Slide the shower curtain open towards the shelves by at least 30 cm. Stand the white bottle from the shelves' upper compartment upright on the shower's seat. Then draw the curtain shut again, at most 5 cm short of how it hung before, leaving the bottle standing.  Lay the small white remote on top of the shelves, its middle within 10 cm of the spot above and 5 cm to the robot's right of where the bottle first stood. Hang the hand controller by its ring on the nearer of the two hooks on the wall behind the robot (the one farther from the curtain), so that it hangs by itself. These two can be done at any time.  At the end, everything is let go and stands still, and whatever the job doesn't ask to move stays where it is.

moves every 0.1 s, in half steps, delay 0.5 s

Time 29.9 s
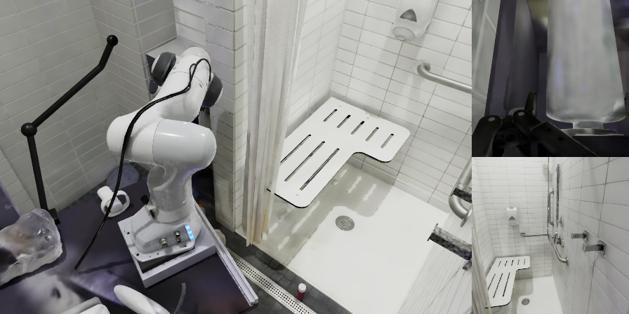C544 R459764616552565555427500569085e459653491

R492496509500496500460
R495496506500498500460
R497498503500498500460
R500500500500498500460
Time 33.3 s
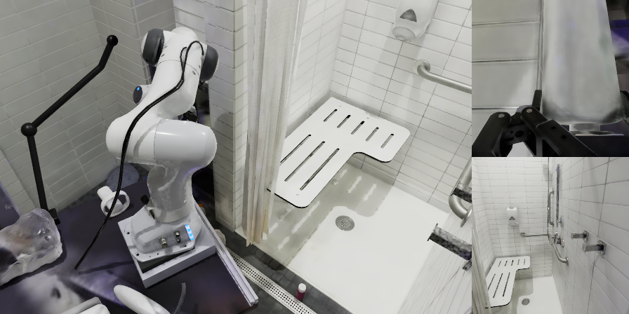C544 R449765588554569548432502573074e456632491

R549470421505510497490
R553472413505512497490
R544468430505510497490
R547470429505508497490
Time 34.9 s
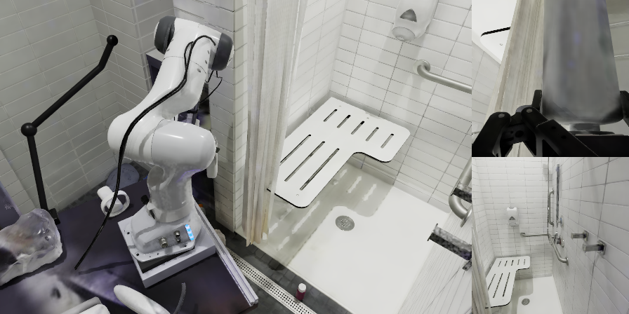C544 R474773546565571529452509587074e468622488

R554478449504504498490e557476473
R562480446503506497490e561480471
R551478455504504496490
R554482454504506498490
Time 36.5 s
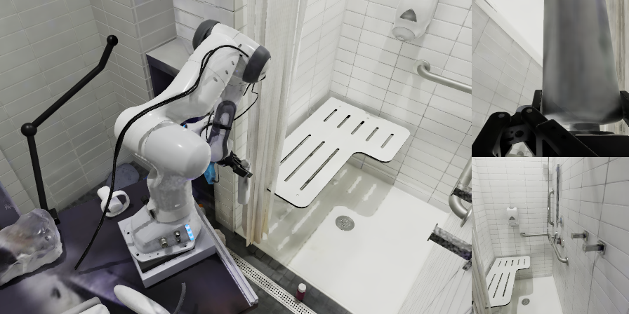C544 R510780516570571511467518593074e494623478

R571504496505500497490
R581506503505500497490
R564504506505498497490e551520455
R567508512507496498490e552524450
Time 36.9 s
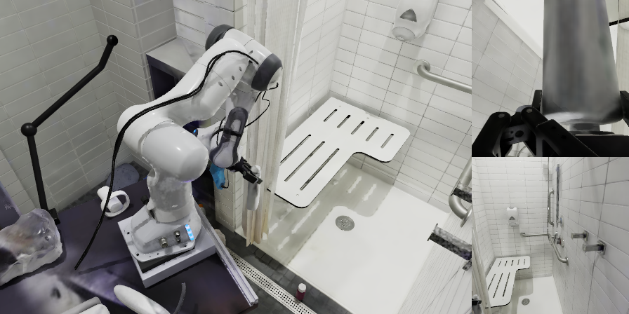C544 R521782509571570508471519594074e501625474

R572512516508496500490
R582512520508496500490
R564508522508496500490
R567508530510492501490e543528452
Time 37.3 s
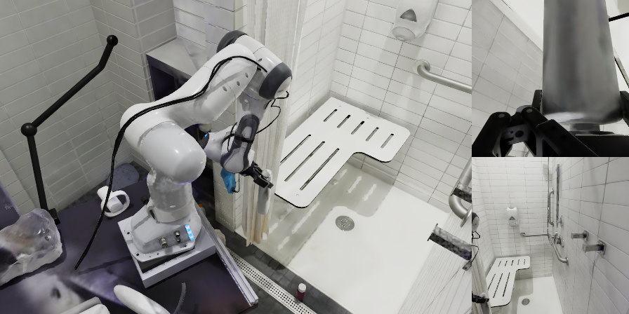C544 R532784506572569506474519595074e508628469

R569510537511488499490e541532451
R579514541513488501490
R564510536510490501490
R563510546511488499490
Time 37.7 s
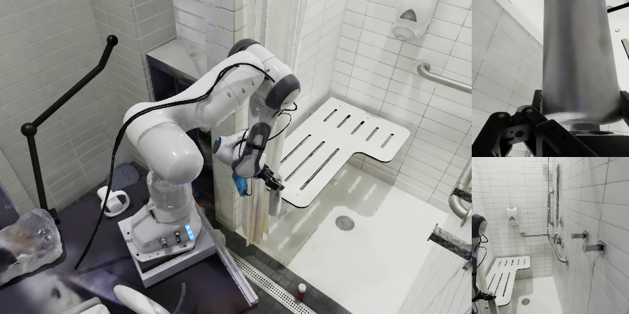C544 R544787505573568507474517595074e514631463

R564510557513486501490
R570510568514482499490e522544469
R558506558511486499490e518538473
R560508562511482499490
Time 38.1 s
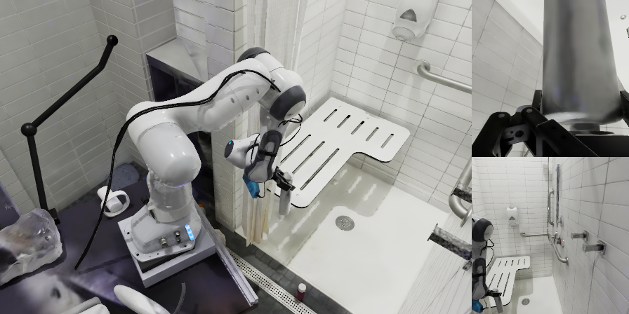C544 R555789508573568511472514595074e518636459

R558512570513480501490
R560512586514476502490
R551508572511480502490
R545510578510480501490
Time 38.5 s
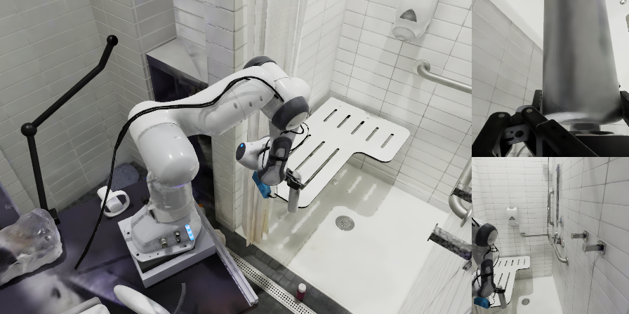C544 R564791513572567518467511594074e521641455

R539512586510478501490e486560509
R538514593510478501490e480568517
R532510587510480501490
R526516579507482498490
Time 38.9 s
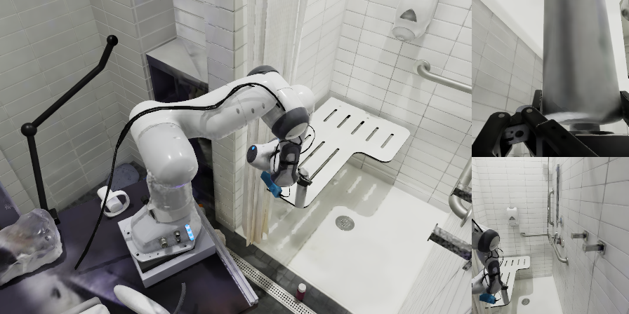C544 R573794521570567527459506591074e522647454

R518520567507484498490
R514518550504488498490
R509518538504490498490e471546520
R509518529504492498490e471540520
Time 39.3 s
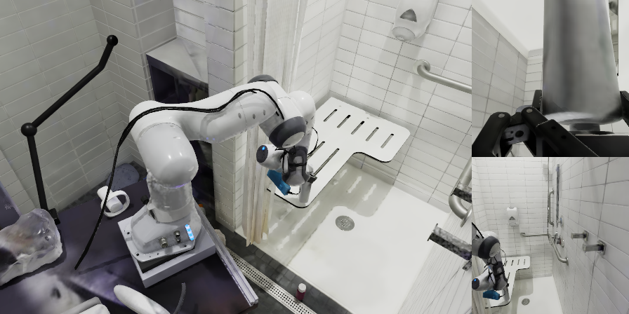C544 R578796530565567534452503587074e521654454

R507514525505494497490
R507510525507498498490
R505506521507500498490
R505508518506500500490
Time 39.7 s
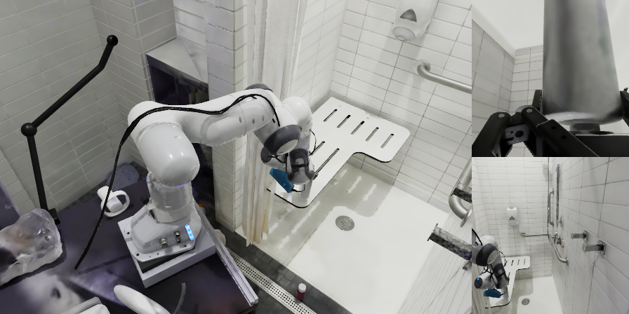C544 R580800537563567539447501585074e518662456

R505508515506500500490
R506506514506500500490
R506502514
R503500511e488510511
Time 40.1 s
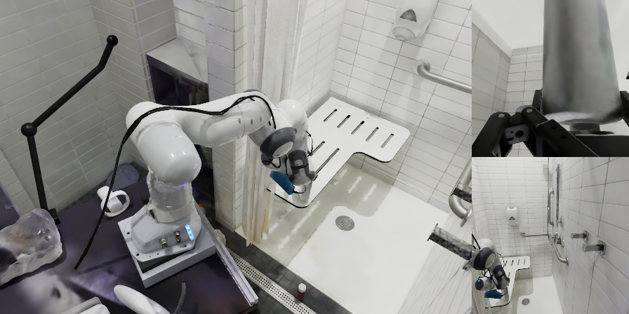C544 R580803538563567540445502583074e515667458

R500500508e488506511
R500500508
R499500507
R499500507506502503490
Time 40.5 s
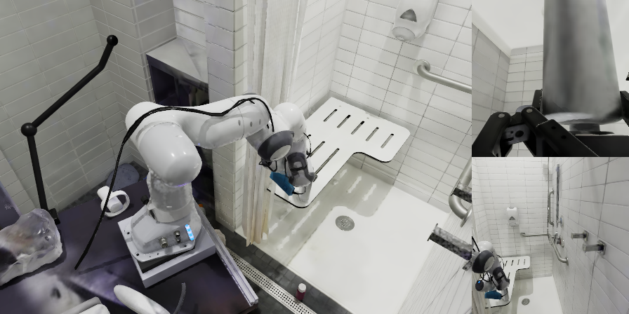C544 R581805539563566540444502583074e514670458

R499500504
R499500504
R497500503
R497500503
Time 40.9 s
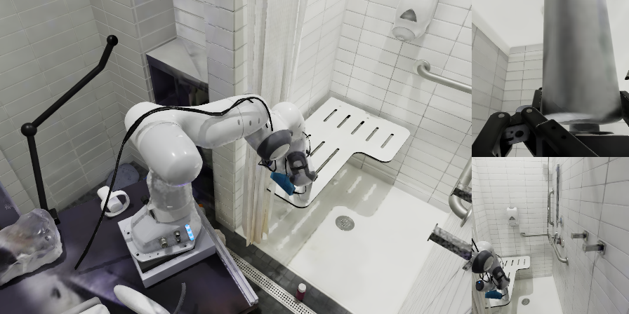C544 R581805540563566541444502583074e513671459

hold
hold
hold
hold
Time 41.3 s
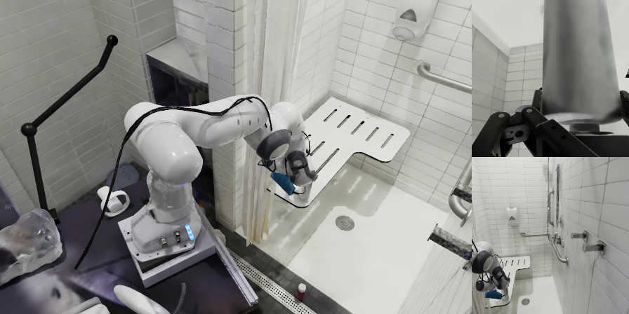C544 R581805540563566541445500583074e512672459

hold
R500500500500500500514
R500500500500500500511
R500500500500500500511
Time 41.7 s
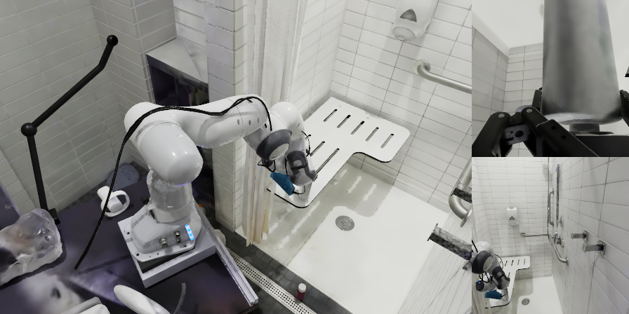C544 R581805541563566542445500583074e512672459

R500498500500500500510
hold
hold
hold
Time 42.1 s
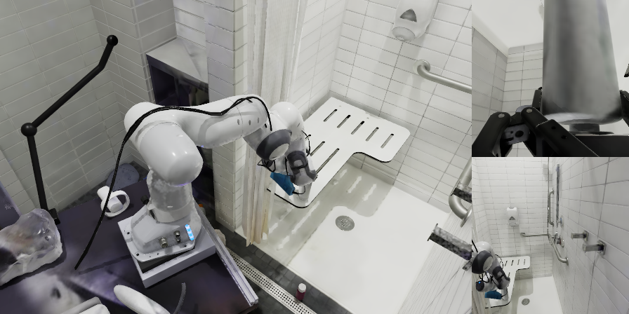C544 R581805541563566542444500583074e512672459

hold
hold
hold
hold
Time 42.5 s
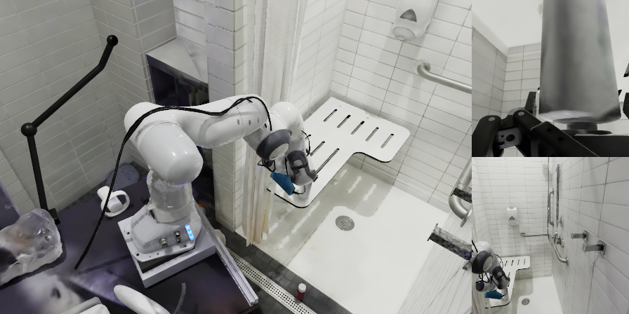C544 R581805541563566542444500583084e512671459

hold
R473464482
R448428465
R450394436494502500500e556316488
R458366412490504502500e564288471
R464388414489502503500
R467404384479502505500
R484410371470502503500
R508392371463502499479e516348458
R524372371457502497479e501340463
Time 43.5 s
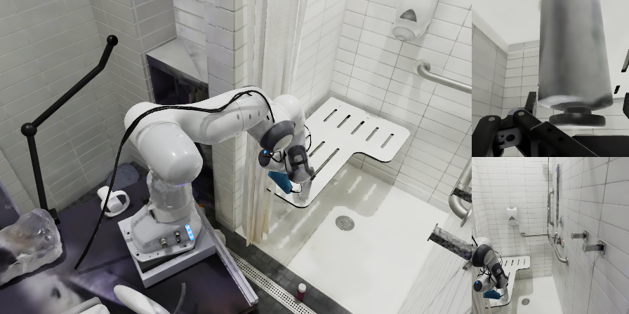C544 R579799540564564542445500584085e515662460

R514394403466500499481
R506386409465498501491
R501382409460496499500
R498366407456496501500
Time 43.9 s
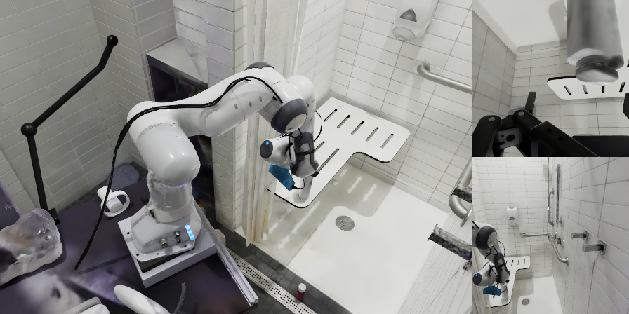C544 R578786528562569537446504584083e520642456

R496350408456496501500
R490336416459496501500
R484332419460496502500
R479332422465496503500e414354461
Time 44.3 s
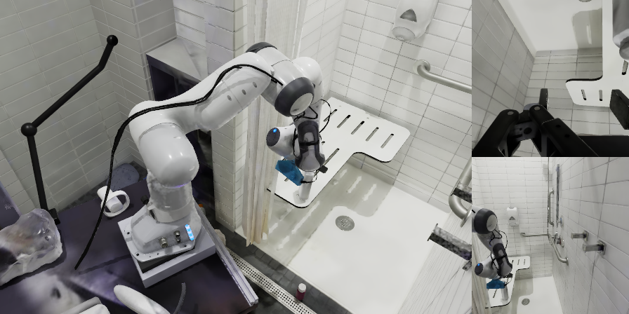C544 R583771515563573526445517582063e520625452

R474334424469496505500e412360448
R472336424473496506500
R469338421475498507500
R468338425479498508500
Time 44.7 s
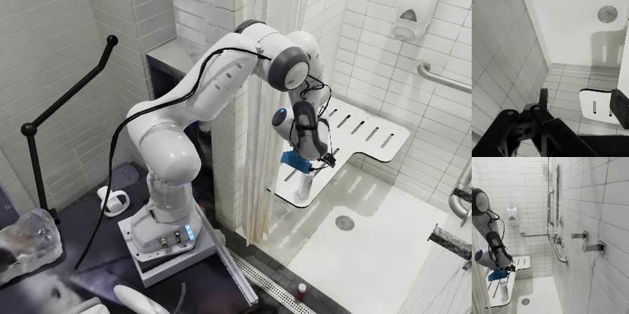C544 R585753503561578513443531576063e514607451

R465338428484500509500
R462338431489500512500
R461338433492500515500
R464338435500500518500
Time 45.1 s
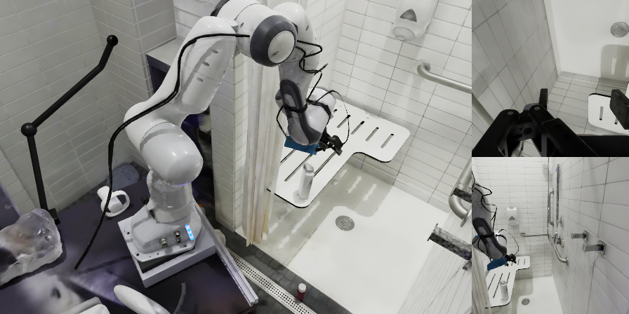C544 R585730495559580504442540571063e503589445

R465340437505498521500
R463356451514494523500
R463396464512492519500
R462412477517488520500
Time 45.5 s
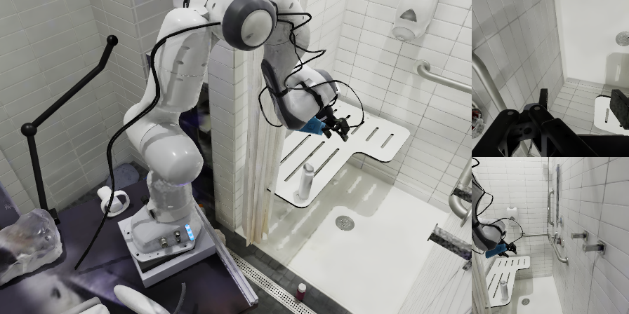C544 R583707488556583499441541569063e490575434

R464442484512488516500
R451434510521482516500
R432422534529478515500
R407412559535472512500
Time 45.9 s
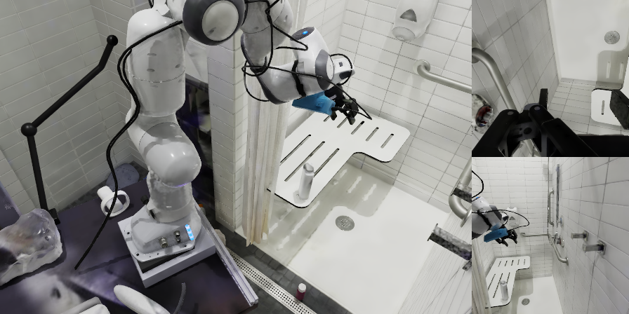C544 R582684482549587504439531572063e476566423

R389408573536470508500
R378412576533470502500
R374416578530470500500
R374420578528470496500
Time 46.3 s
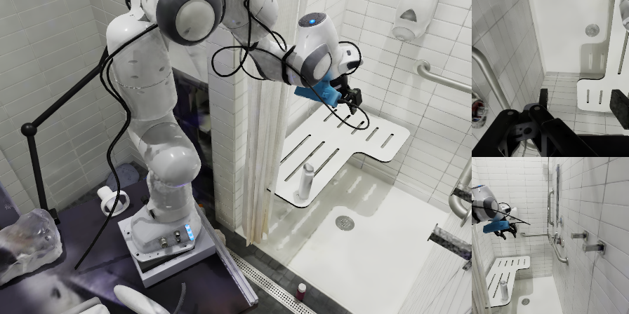C544 R579672482542589515434519572063e466563416

R377422578529470491500
R395432570526474489500
R411442560523478489500
R424452552519482488500
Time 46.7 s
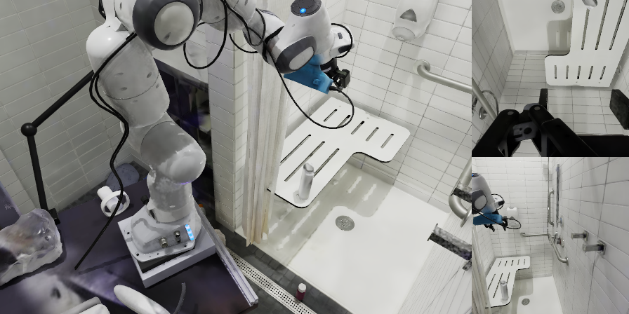C544 R567659495537586536425505566063e457562409

R447468536514486491500e484506475
R466474547511488491500
R479474562511488491500
R488478564508490491500
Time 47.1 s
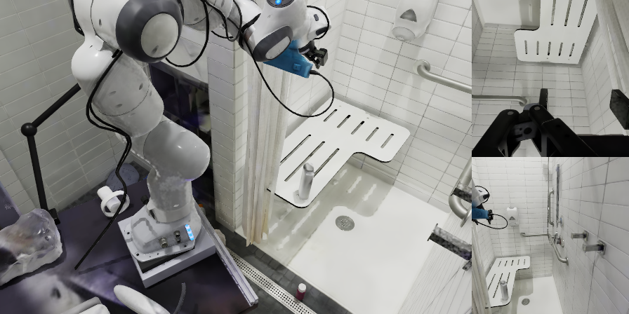C544 R550646508535578551418499557063e450562400

R508488572505492494500
R525496571501494496500
R538504569
R534506555
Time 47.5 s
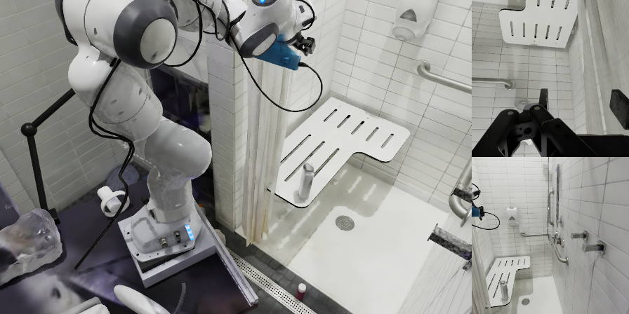C544 R543640515535572559415499552063e448563396

R534508549
R531506544
R528504541
R525504538
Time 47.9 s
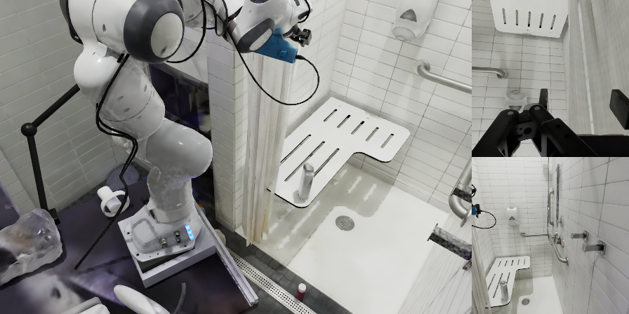C544 R541637523535570563414499550063e450563399

R522504536
R520504534
R520504531
R520504531
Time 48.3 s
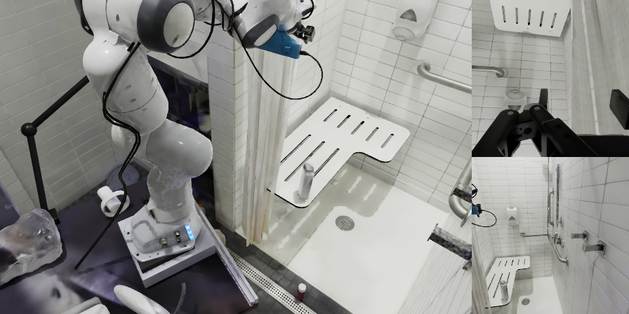C544 R544638528535570562414499550063e454562405

R517504526500496497460
R514506520500496497460
R511506518500496497460
R509504514500496497460
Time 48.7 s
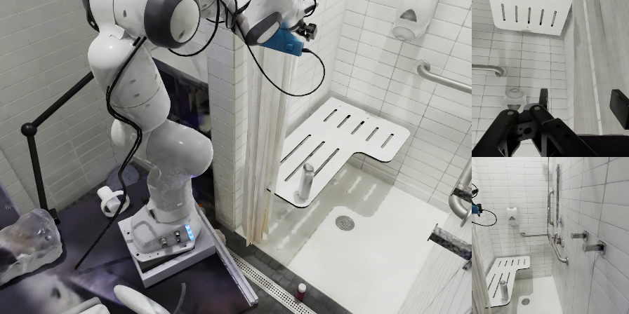C544 R546638531535570562414499550063e456562408

R509504514500496497460
R509504514500496497468
R508504512499496499478
R505504510499498499487
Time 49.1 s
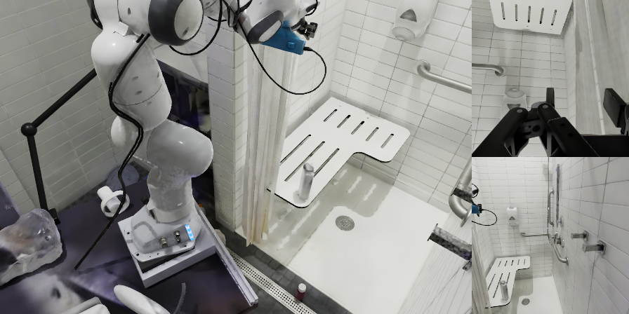C544 R548638533535570562414499550047e457562410

R503504505499498499490
R500504503499498499490
R500504500499498499490
R499504499
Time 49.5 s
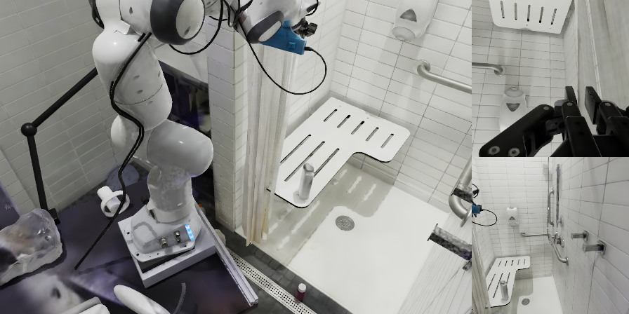C544 R548638534535569563413499550012e457562411

R498504496
R498504496
R498504496
R498504496
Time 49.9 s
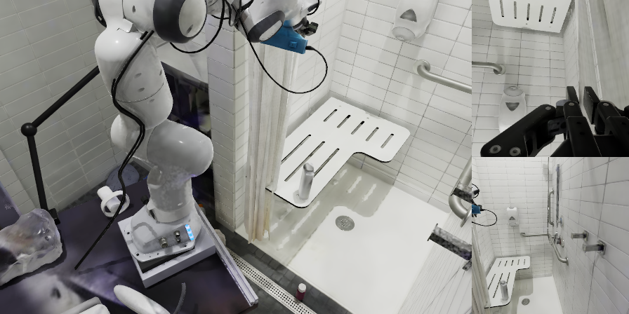C544 R549638535535569563413499549011e458562412

R498504496
R498504496
R498504496
R498504496
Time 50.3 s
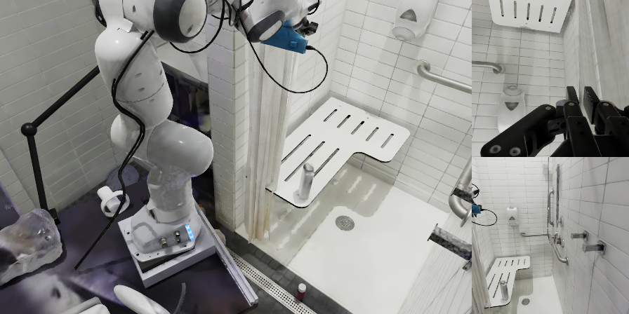C544 R549638535535569563413500549011e458562412

R498504496
R498504496
R498504496
R498504496
R498504496
R498504496
R498504496
R498504496
R510504468
R518504441500504500490
R526504414
R537504404500508503490
R544504403500508503490
R549504409502508504490
R559504416502508504490
R567504423502508504490
R570504428502508504490
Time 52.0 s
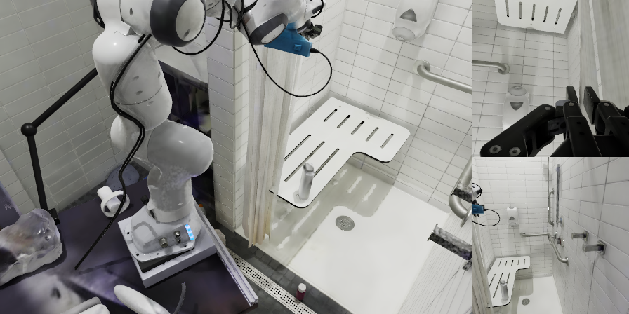C544 R552638529537569562413502550011e458562409

R571504435500508506490
R574504438500508506490
R577504440500508506490
R585504441502508504490
